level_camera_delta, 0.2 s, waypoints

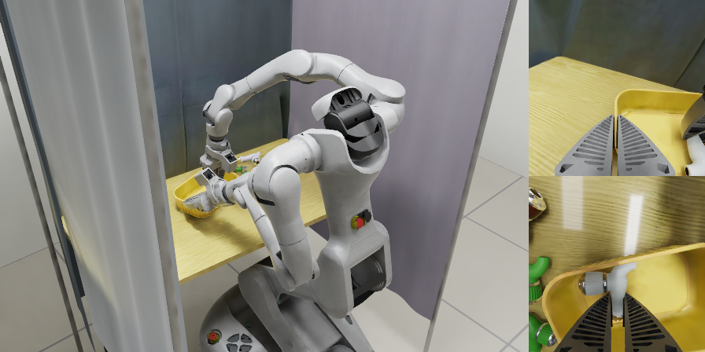R -186 1201 1675, -10 99 12, -72 1 -69, 19. L -268 1173 1551, -65 56 51, 57 -9 82, 4. Camera 1235, 0 56 83, 100 0 0

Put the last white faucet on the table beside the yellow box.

R496481503499501501481 L500500500500500500496
